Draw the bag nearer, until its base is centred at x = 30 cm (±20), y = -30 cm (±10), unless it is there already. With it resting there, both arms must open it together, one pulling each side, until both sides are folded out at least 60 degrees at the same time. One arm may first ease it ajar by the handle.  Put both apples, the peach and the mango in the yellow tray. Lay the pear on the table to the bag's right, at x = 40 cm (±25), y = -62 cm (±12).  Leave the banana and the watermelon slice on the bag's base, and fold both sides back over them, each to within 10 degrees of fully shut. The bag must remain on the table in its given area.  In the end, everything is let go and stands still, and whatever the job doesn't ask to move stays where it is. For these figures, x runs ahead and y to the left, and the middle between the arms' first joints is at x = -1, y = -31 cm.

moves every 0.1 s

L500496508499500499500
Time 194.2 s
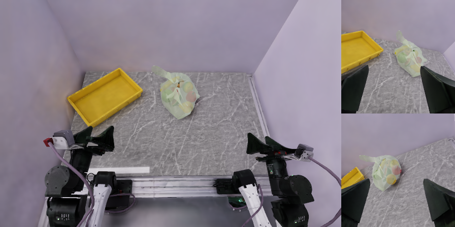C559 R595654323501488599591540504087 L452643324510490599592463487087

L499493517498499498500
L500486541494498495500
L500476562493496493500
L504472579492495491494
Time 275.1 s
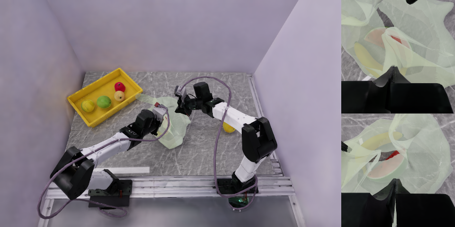C559 R520709381418553523528502596000 L502714364550555567579501439000

R497505499 L501501503501497499500
R501497498 L499493500501497499500
R504489498 L497486497500497499500
R517470494500501500514 L489467487500497499514
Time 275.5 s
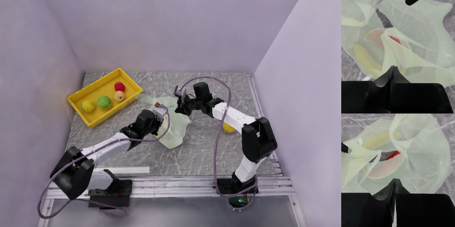C559 R520709381419554523528502596000 L502714363550555566580500440000

R529452490500501500512 L481448478500497499512
R538441490502501501529 L477437472502497498529
R542439491503500502518 L475437470502498499518
R540453489501499501535 L474458468499498501535
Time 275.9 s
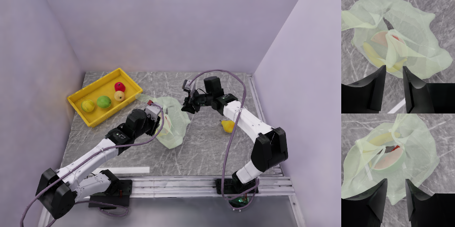C559 R530693378419552527531500595032 L497695356552550569580500440032

R536469486498497500523 L473474469496498504523
R534478485497497499538 L474481469495497504538
R534478485498497499523 L474479470496497503523
R531477486499497500530 L477477474498497502529
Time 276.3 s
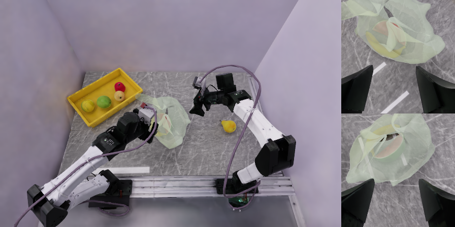C559 R540687376420554526532502595074 L491689347551553568580500440074

R526475487500497501515 L478478477499497502515
R517482490501497502510 L485485485499497502510
R509489492500497502500 L490491492498497502500
R504494495500497502500 L493495497499497501500
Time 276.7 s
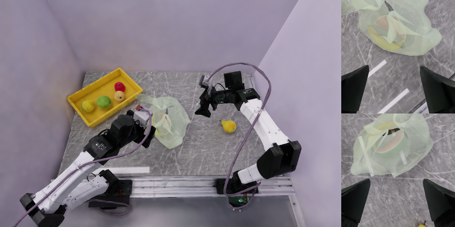C559 R545682373420554525531502595086 L487686342551554567580500440086

R502495497500497501500 L495494500
R502494499 L496492501
R502493500 L496492501
R502494501 L497492501
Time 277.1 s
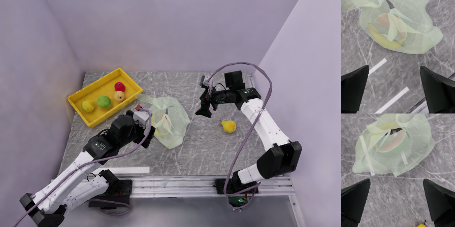C559 R545681372419554524529501596086 L487686342549555567581500441086

R501497501 L498493501
L498496501
L499498500
hold
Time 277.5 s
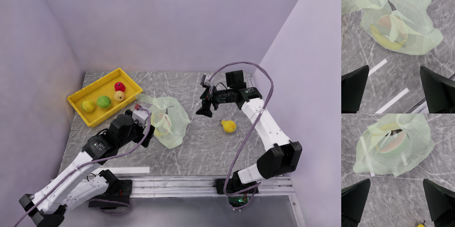C559 R546680372419553523528501596086 L486685342549554568581500442086

R500502501
R500502501
R500502501
R500502501
R500502501
R500502501
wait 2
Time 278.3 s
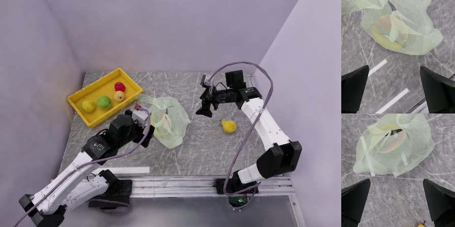C559 R546681373419553523528502596086 L486684342549554569581500442086

hold
hold
hold
hold
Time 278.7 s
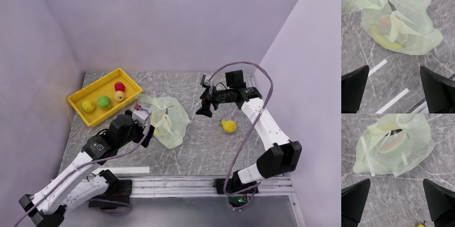C559 R546681373419553523528502596086 L486684342549554569581500442086

hold
hold
hold
hold
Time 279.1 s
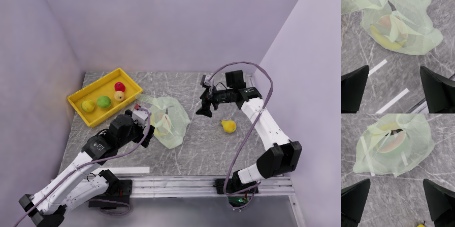C559 R546681373419553523528502596086 L486684342549554569581500442086

hold
hold
hold
hold
